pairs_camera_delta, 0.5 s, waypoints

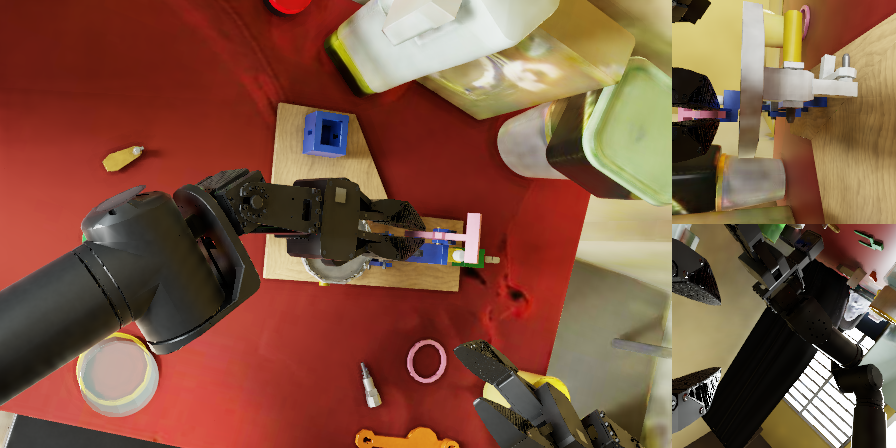R 128 145 701, -70 -52 -50, 14 58 -80, 63. L 90 11 828, 75 11 66, 9 -99 7, 7. Camera 868, 37 -1 -93

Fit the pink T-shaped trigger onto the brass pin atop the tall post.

R: position x=+0 y=+0 z=+0 rotation rx=+0.0 ry=+0.0 rz=-0.1 grip=+1 | L: position x=+1 y=+0 z=-9 rotation rx=+1.8 ry=-16.3 rz=+1.3 grip=-7
